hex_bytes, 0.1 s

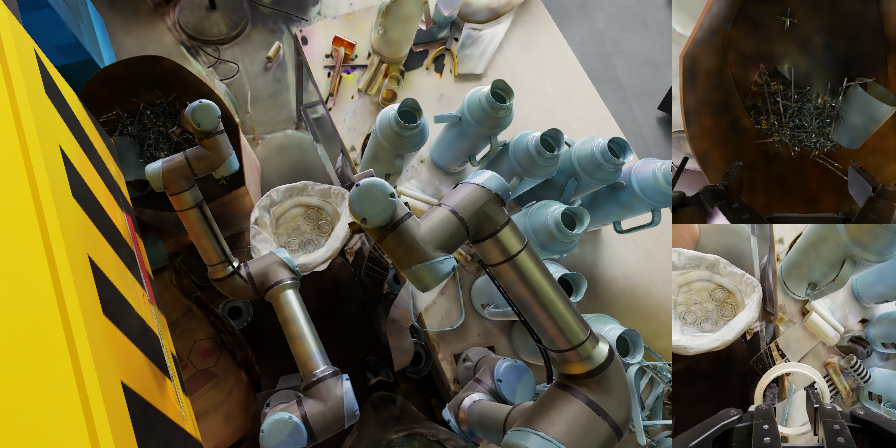R 176 818 220, 25 95 17, 91 -29 30, 27. L -374 1089 608, -41 82 40, -70 0 -72, 87. Camera 1782, 8 96 25, 100 -9 0

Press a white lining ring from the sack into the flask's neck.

80A8058058017F9801816800800800800800800016
